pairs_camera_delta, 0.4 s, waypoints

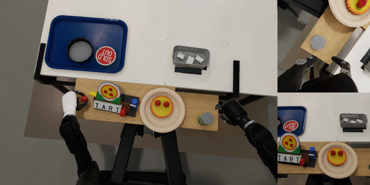R 360 92 1105, -20 14 97, -49 -87 2, 32, tips 0 99 183, 1 145 181, -8 100 123, -30 101 120, -51 110 120. L -263 28 1214, 54 -17 82, -55 -81 19, 27, tips 12 106 184, 12 150 185, 14 106 127, 37 110 123, 59 116 121. Camera 1233, 0 -22 -98

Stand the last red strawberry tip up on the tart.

R: position x=+0 y=+0 z=+0 rotation rx=+0.0 ry=+0.0 rz=+0.1 grip=+4 thumb thumb_x=+0 thumb_y=+0 thumb_z=+0 index index_x=+0 index_y=-1 index_z=+0 ring ring_x=+0 ring_y=+0 ring_z=+0 | L: position x=-4 y=-5 z=-10 rotation rx=+0.9 ry=-0.6 rz=-0.6 grip=-2 thumb thumb_x=+0 thumb_y=-1 thumb_z=+0 ring ring_x=+0 ring_y=+0 ring_z=+0
